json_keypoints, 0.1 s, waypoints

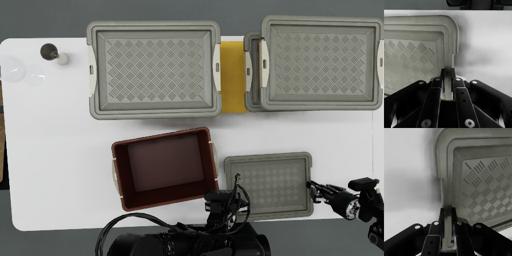R 273 -291 30, 23 35 -91, -3 94 35, 12. L 242 -15 30, 11 -30 -95, -2 95 -31, 12. Camera 523 181 1033, -5 -8 -100, -2 -100 8
{"right": {"points": [244.5, -332.7, 138.6, 272.9, -305.7, 24.1, 272.1, -275.9, 35.3]}, "left": {"points": [229.3, 21.0, 143.5, 241.5, -0.2, 24.9, 242.3, -30.7, 34.8]}}

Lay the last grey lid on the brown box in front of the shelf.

{"right": {"points": [285.5, -345.8, 224.8, 315.7, -312.9, 113.0, 315.1, -294.2, 120.1]}, "left": {"points": [245.4, -1.6, 240.3, 259.2, -23.5, 122.7, 261.1, -42.7, 128.2]}}
